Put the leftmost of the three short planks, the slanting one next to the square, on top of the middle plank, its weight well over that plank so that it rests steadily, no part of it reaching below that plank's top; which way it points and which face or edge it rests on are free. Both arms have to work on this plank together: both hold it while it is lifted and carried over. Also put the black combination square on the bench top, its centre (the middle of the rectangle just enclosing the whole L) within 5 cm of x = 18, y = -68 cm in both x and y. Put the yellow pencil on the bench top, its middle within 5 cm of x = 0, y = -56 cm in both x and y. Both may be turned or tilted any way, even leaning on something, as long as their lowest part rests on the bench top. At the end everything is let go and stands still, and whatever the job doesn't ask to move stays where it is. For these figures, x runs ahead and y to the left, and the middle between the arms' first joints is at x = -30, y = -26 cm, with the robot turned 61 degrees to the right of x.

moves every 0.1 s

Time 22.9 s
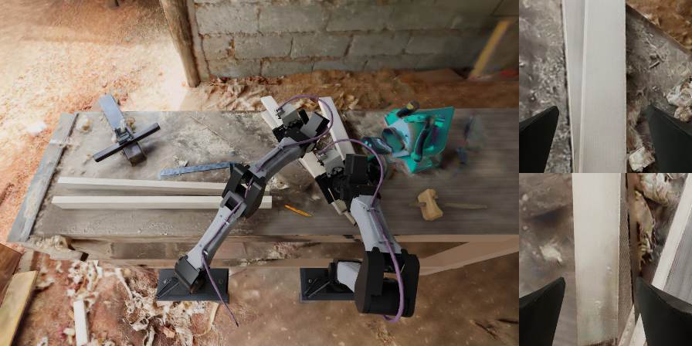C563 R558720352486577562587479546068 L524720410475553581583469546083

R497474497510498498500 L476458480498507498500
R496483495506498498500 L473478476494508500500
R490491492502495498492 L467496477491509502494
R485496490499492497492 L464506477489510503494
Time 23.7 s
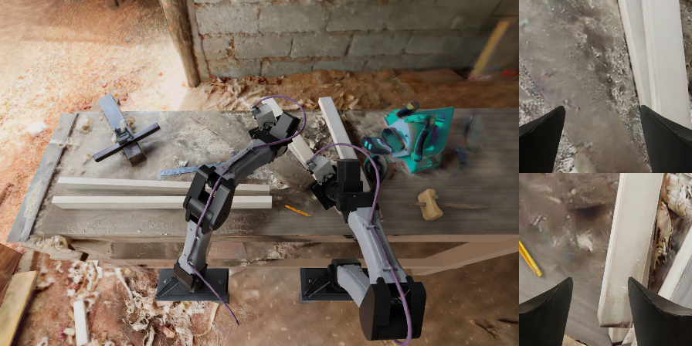C563 R548716344478578558577477560053 L502714395485565574591479536071

R478488499499488496492 L466503474489512502494
R477490499498488496492 L467505473489512502495
R478492498497488496500 L466506472488512502500
R478493498497488496493 L467506472488512502494
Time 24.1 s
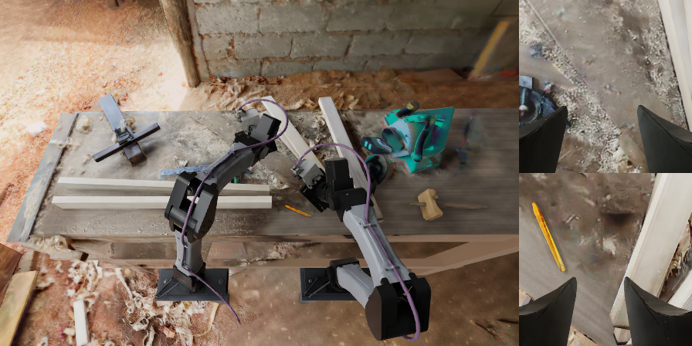C563 R540715340472582549566479572044 L490715387490573568595486529065

R478493498497488496493 L466507471488513503494
R477493498497488496500 L467507470488513503500
R477499498497488497492 L468512471488513503495
R478502498497489497492 L472515474489512502500
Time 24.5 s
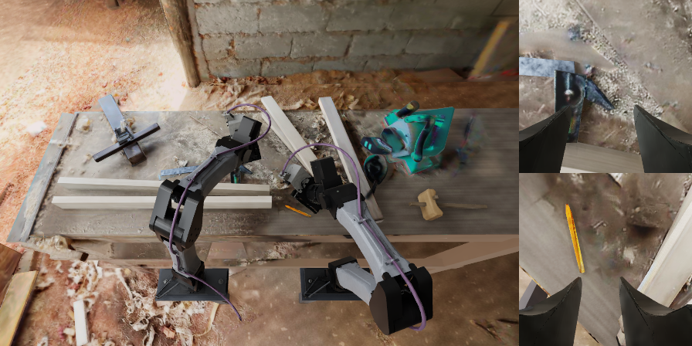C563 R533716337468586540554482582034 L478717379493580560597492521058

R481505498497490497500 L476517477490510501500
R483503500498492497500 L481515480492509501500
R489499504499495498500 L488510486494507500500
R493502506 L494510491497505500500
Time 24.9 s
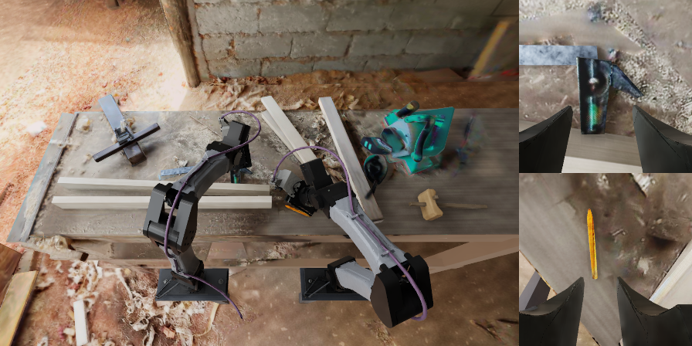C563 R529718334467588533547485587031 L473721374496584554599496515057

R495504507 L497513494498503499500
R495507507 L497515494498502499500
R497510504500499499500 L497513495
R499514501 L496513496
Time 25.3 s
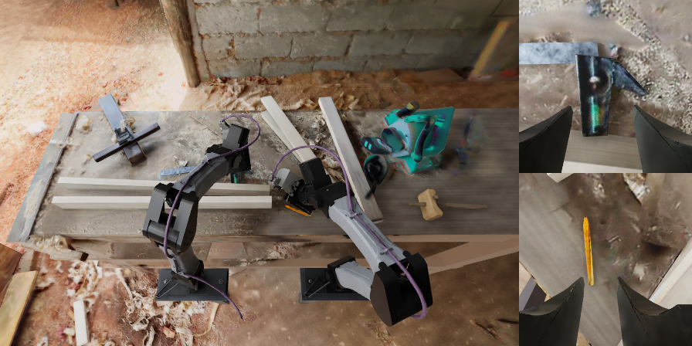C563 R528719336466587535546483587031 L472724373497584554599496513057

R499516499 L496513496
R498515499 L496514496
R499515499498499498500 L496514496
R500512500 L497512497
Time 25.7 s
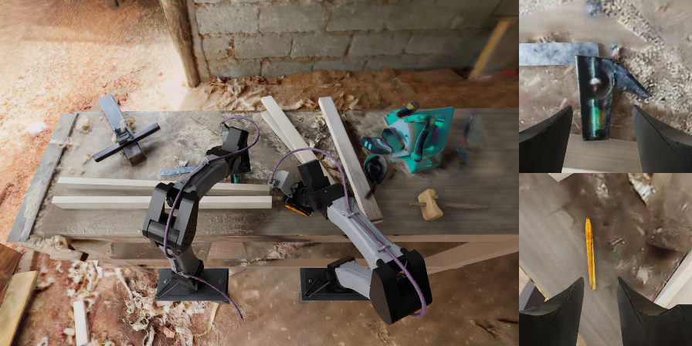C563 R527721336466587534546483587031 L472726373497584555599495512057

R500510500 L497510496497501500500
R500507500 L497509497497501499500
R500507500 L497509497497501499500
R500507500 L497509497
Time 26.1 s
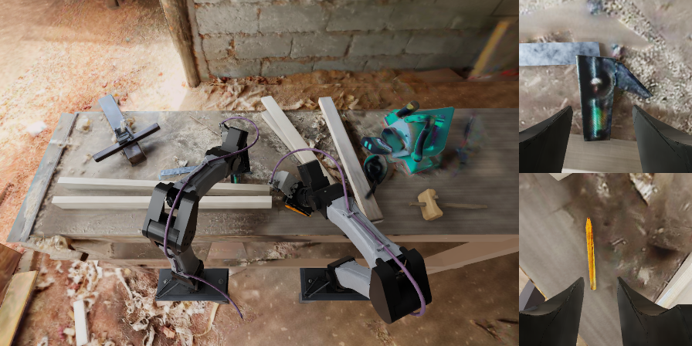C563 R527722336466588534545484588031 L472726373497584554599495512057

R500507500 L498509497
R500506500 L499508497
R500503500 L499507498
L499506499
